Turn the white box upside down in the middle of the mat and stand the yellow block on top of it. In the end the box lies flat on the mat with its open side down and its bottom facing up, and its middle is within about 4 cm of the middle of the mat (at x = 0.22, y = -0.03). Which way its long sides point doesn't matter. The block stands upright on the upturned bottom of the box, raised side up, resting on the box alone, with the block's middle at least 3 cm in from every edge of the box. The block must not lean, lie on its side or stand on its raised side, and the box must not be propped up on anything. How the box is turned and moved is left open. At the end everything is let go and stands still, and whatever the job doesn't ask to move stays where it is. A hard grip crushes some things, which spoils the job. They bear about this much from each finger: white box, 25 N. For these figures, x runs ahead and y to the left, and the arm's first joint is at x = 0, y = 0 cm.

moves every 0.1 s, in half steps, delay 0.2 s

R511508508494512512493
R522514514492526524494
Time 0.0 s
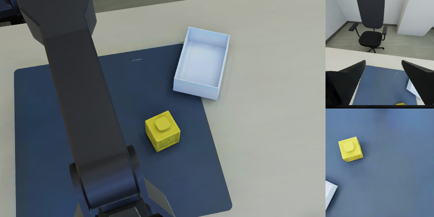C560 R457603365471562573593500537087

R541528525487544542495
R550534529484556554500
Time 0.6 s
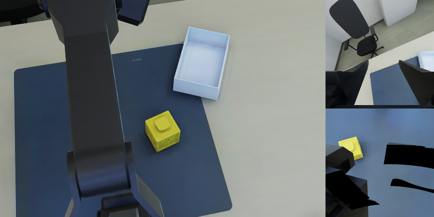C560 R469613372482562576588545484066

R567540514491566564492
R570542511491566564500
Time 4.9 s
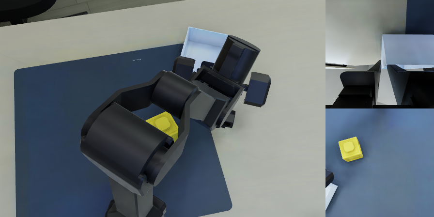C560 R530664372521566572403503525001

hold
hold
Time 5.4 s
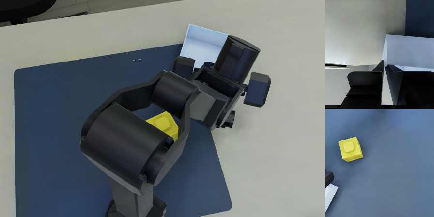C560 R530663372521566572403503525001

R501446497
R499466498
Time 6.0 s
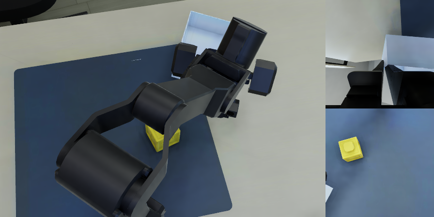C560 R530654372521566572403503525001

R482458513498480477499
R462448523496462455499
R449448527494448441499
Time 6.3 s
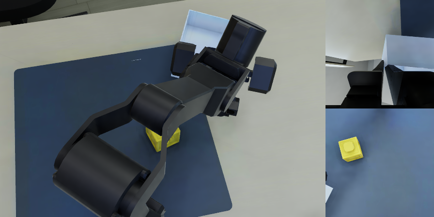C560 R528650373520565573402509519001

R439456525493442430499
R436460524496442427499
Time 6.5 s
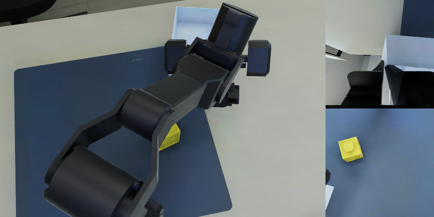C560 R523645376520563575404529501001

R433470522497444426499
R434472519497444426499
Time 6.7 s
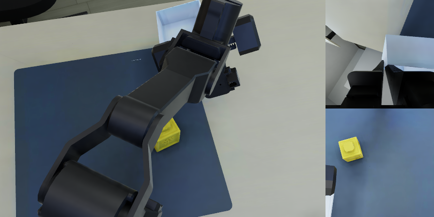C560 R516642378519559578416551481001

R434476514498446423499
R431476513500446422499
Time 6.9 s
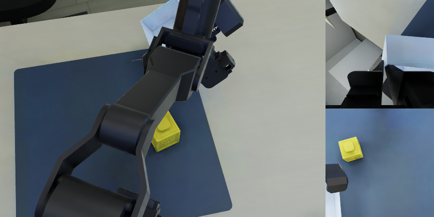C560 R508640379517555582437570466001

R429480510501448424499
R428480508503448423499
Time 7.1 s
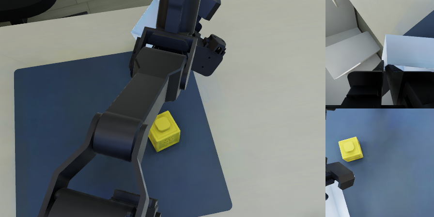C560 R501638380515551585466583456001

R429484505506450421499
R426486503508452420499
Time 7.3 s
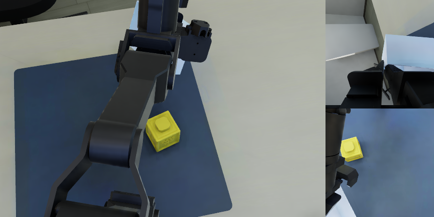C560 R494637381511547588497588453001

R428492497508454420499
R427492495510456420499
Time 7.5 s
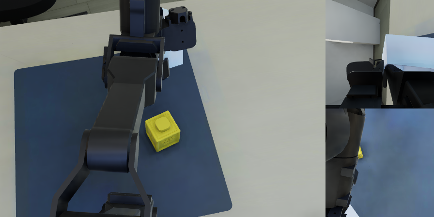C560 R487636381507542591530586458001

R427498491514458418499
R426500489515458417499
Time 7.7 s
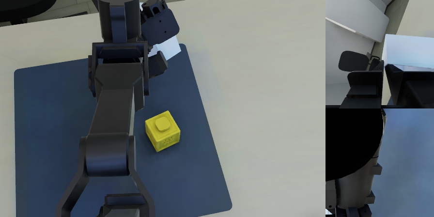C560 R480636380502537593558575468001

R427512482517460416499
R428516479520462417499
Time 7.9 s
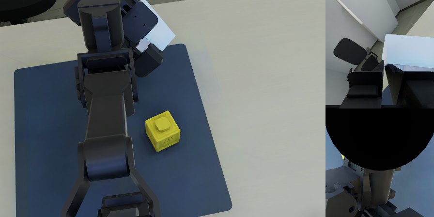C560 R473636379497532595581556483001

R432538469522464421499
R439554461522468422499
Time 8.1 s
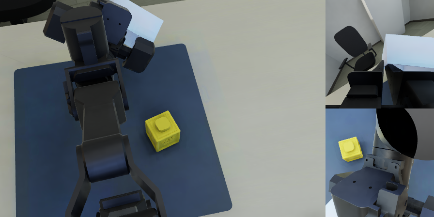C560 R467638377492527596595531499001

R466560461515480448499
R491554467507490472499
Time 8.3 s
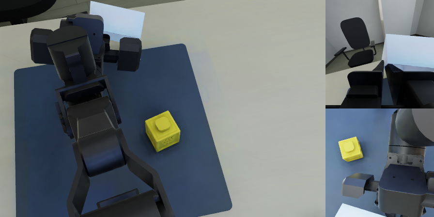C560 R462643373487522597599504513001

R503530483503498492499
R499510494
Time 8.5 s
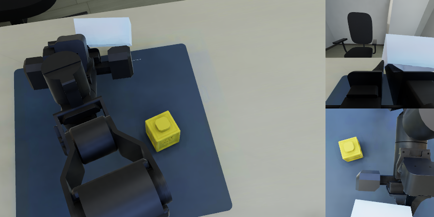C560 R461649370485521597598494516001

hold
hold
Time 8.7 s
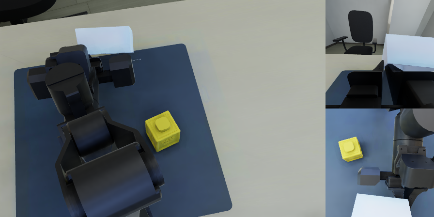C560 R461650369485520597598491517001

hold
hold
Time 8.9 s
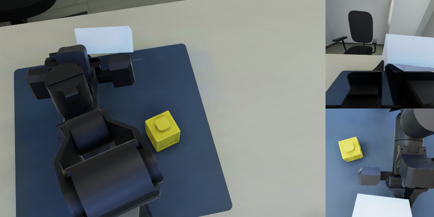C560 R461650369485520597598491517001

R500514500
R501526502
R500528500
R499524498503498501499
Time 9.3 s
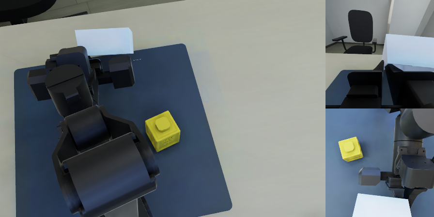C560 R461652369485520597598491517001

R499514498502498499514
R502504499500500500511
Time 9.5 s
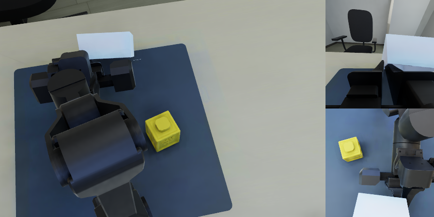C560 R461655369485520597598491517001

R500502500500500500509
hold
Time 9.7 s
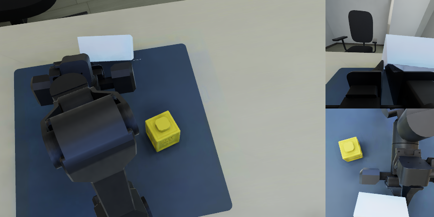C560 R461656369484520597598492517016

hold
hold
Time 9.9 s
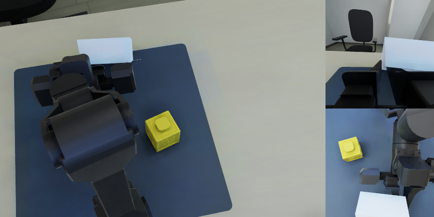C560 R461655369484519597598492517010

hold
R500504491494502501540
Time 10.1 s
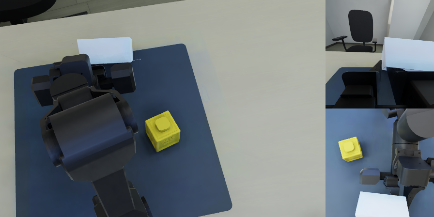C560 R461656369484519597598492517010

R502510481486502503540
R505520469477504502540
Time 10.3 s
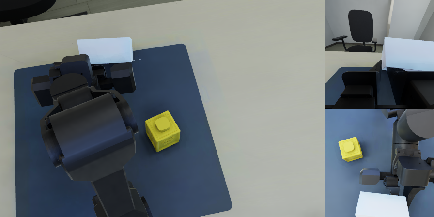C560 R461655369485520597598492517025

R503526461472504502529
R503528456471506501516
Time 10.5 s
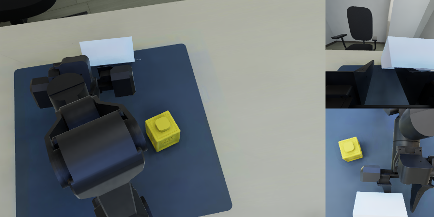C560 R461657365485527595598494517059

R505528455471506501500
R504526458472506502500
